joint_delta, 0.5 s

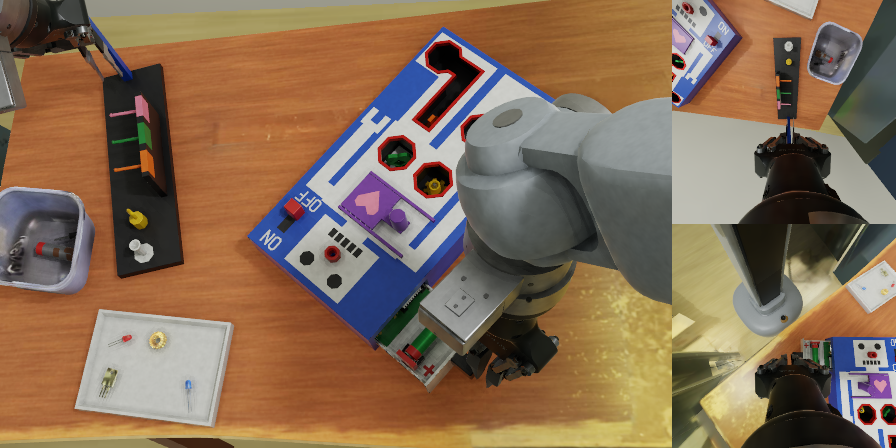R joints 20 49 -96 100 6 1 -52, 332 -155 24, -20 16 -97, 62 78 0, 10. L joints -38 -57 109 -86 20 -8 43, 625 233 131, 40 10 -91, -24 97 0, 16. Camera 152 -199 850, 36 21 -91, 8 -98 -19

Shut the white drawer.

R478556539445521493474501 L500500500500500500500501
